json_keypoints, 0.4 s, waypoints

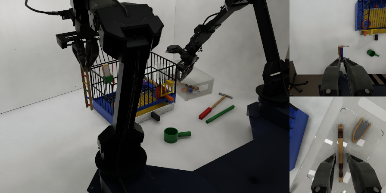R 467 -292 38, 27 10 -96, 39 -92 1, 26. L 266 253 314, 14 0 -99, -1 -100 0, 6. Camera -485 553 668, 72 -48 -50, -56 -83 0
{"right": {"points": [433.9, -304.8, 153.2, 457.5, -271.3, 38.1, 475.6, -313.3, 38.7]}, "left": {"points": [248.7, 252.5, 432.3, 265.9, 239.5, 313.5, 266.2, 265.6, 313.5]}}

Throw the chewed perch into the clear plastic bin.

{"right": {"points": [432.3, -304.1, 216.6, 457.4, -269.8, 102.0, 476.5, -312.2, 102.9]}, "left": {"points": [248.5, 252.5, 432.0, 265.8, 242.4, 313.2, 266.1, 262.4, 313.3]}}
